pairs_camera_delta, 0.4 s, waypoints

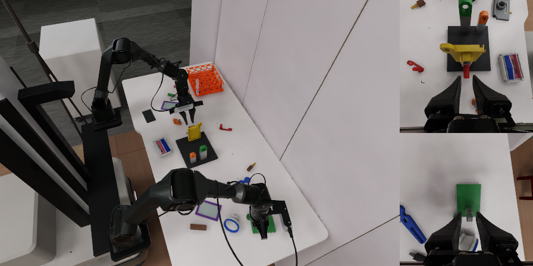R 219 327 900, 16 61 77, 6 78 -63, 31. L -50 -56 1156, 19 90 39, -92 30 -24, 23. Camera 959, 0 -63 -78

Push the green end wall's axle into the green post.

R: position x=+3 y=+0 z=+0 rotation rx=+0.1 ry=+1.2 rz=-0.3 grip=+1 | L: position x=+0 y=+0 z=+1 rotation rx=+0.3 ry=-0.1 rz=-0.7 grip=-1
